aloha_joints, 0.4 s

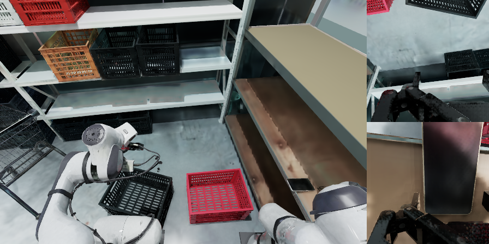R joints -53 -22 -25 -162 -14 134 7, 79 -612 662, -4 13 -99, 96 27 0, 88. L joints -1 -64 11 -161 8 125 3, 343 359 912, 46 0 -89, 1 100 1, 87. Camera -129 78 1607, 68 3 -73, 3 -100 -1
[-0.009, -1.124, 0.185, -2.817, 0.134, 2.186, 0.044, 0.99, -0.921, -0.385, -0.440, -2.829, -0.246, 2.333, 0.126, 1.00]

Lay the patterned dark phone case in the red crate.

[-0.009, -1.124, 0.185, -2.817, 0.134, 2.186, 0.044, 1.00, -0.911, -0.336, -0.452, -2.836, -0.240, 2.395, 0.122, 1.00]
